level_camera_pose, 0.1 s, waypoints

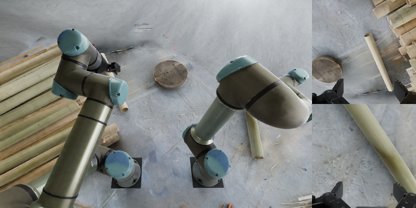R 600 878 528, -14 99 5, 73 14 -67, 88. L -246 559 534, -1 89 47, -100 0 -1, 87. Camera 1107, -2 84 54, 100 2 0
R650720382486599505573514433088 L439640384499589547400500499087

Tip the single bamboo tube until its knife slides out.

R662735382495600500595505468088
